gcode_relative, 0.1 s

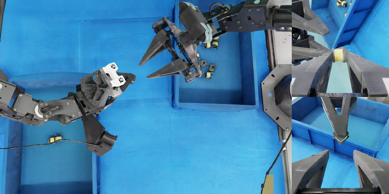R 27 -19 217, -49 83 -26, 86 50 0, 30. L -1 27 215, 45 -73 -51, -25 45 -86, 15. Camera -163 9 802, 21 -4 -98, 0 -100 4

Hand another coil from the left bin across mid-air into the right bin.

T1 G91 G1 X0.4 Y-0.1 Z0.0 A0.0 B0.0 C0.0 S30.9
T2 G91 G1 X-0.5 Y0.1 Z0.1 A0.0 B0.0 C0.0 S0.0
